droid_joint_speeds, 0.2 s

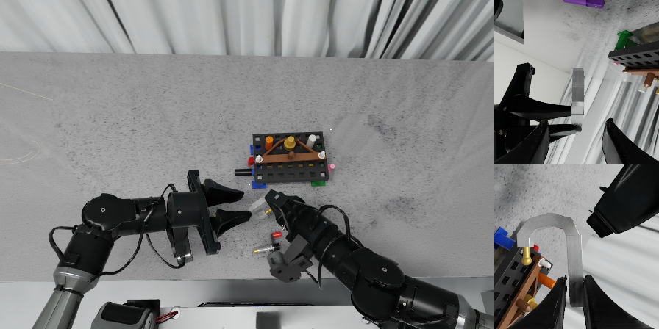R joints 65 68 -53 -51 32 -47, 216 5 184, 66 58 -48, 17 50 85, 11. L joints -10 64 -44 -74 66 -108, 201 66 181, 16 -90 -40, 87 32 -38, 40. Camera 61 52 740, 37 0 -93, 2 -100 0

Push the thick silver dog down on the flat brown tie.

[0.00, 0.00, 0.00, 0.00, 0.00, 0.00, 1.00, -0.30, 0.03, 0.12, -0.18, -0.34, 0.12, 0.68]
